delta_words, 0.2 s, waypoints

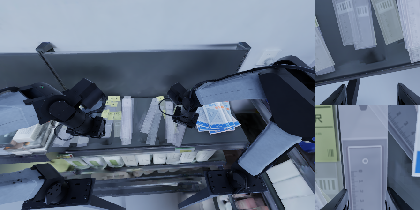R 138 558 356, 4 98 21, 93 4 -38, 38. L -219 462 250, 2 97 24, 99 0 -11, 55. Camera 573, 2 77 64, 100 -3 0

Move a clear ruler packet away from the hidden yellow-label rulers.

R up 23 near 4 tipnear 1 close 7 L left 1 near 1 tipaway 0 open 1
